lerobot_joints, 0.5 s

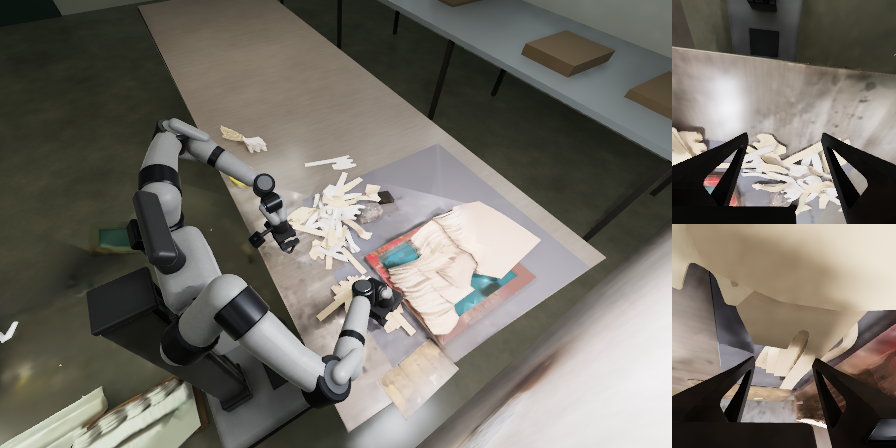R joints -42 48 -61 -102 -45 27 -76, 467 -235 23, 11 -27 -96, 94 34 1, 72. L joints -72 70 -88 -125 -40 -31 -58, 277 155 112, 0 0 -100, -8 100 0, 90. Camera 108 -475 1046, 32 52 -80, 86 -52 1
{"right_j1.pos": -42.2, "right_j2.pos": 48.1, "right_j3.pos": -61.3, "right_j4.pos": -101.6, "right_j5.pos": -45.5, "right_j6.pos": 27.2, "right_j7.pos": -75.9, "right_grip.pos": 80, "left_j1.pos": -72.0, "left_j2.pos": 69.8, "left_j3.pos": -87.9, "left_j4.pos": -124.8, "left_j5.pos": -39.9, "left_j6.pos": -30.5, "left_j7.pos": -58.4, "left_grip.pos": 99}

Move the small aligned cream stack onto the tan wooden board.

{"right_j1.pos": -43.2, "right_j2.pos": 49.5, "right_j3.pos": -61.2, "right_j4.pos": -103.5, "right_j5.pos": -44.7, "right_j6.pos": 27.2, "right_j7.pos": -77.5, "right_grip.pos": 35, "left_j1.pos": -72.0, "left_j2.pos": 69.8, "left_j3.pos": -87.9, "left_j4.pos": -124.8, "left_j5.pos": -39.9, "left_j6.pos": -30.5, "left_j7.pos": -58.4, "left_grip.pos": 100}
